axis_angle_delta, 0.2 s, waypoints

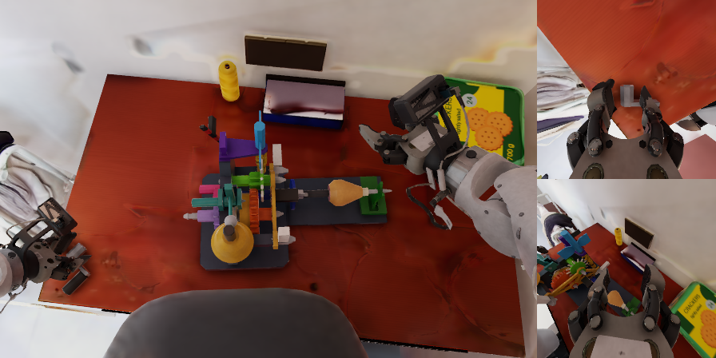R 491 -198 291, 73 58 -36, 62 -78 0, 58. L 337 373 18, 40 -33 -85, -66 -75 -1, 41. Camera 167 -24 852, 37 0 -93, 0 -100 0

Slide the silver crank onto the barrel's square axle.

right position: 0.0 0.0 0.0; gripper: 5.9
left position: 0.1 0.0 -0.1; rotation: 0.97 -0.18 -0.13 0.5; gripper: 0.0
